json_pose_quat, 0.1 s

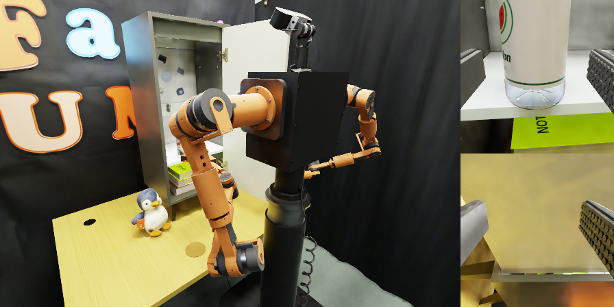R 290 -174 202, 44 90 0, 0 0 100, 65. L 479 140 385, 100 -9 4, -9 -100 0, 71. Camera -426 632 739, 72 -60 -34, -64 -77 0
{"right": {"position": [0.290, -0.174, 0.202], "rotation": [0.159, 0.161, 0.688, 0.690], "gripper": 0.065}, "left": {"position": [0.479, 0.140, 0.385], "rotation": [0.030, 0.691, -0.031, 0.722], "gripper": 0.071}}

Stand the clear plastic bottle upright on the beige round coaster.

{"right": {"rotation": [0.159, 0.161, 0.687, 0.690], "gripper": 0.066}, "left": {"position": [0.499, 0.138, 0.387], "rotation": [0.028, 0.693, -0.030, 0.720], "gripper": 0.073}}
